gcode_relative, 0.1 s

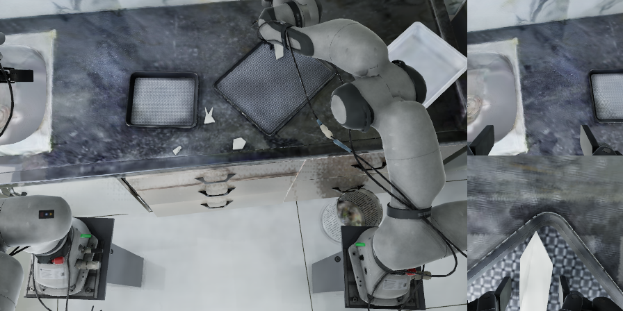R 711 -171 12, 0 0 -100, 15 -99 0, 53. L 349 518 406, 49 -1 -87, -2 -100 0, 89. Camera -148 -22 1326, 32 0 -95, 3 -100 1

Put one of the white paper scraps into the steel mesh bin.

T1 G91 G1 X0.0 Y0.0 Z0.0 A0.0 B0.0 C0.0 S49.2
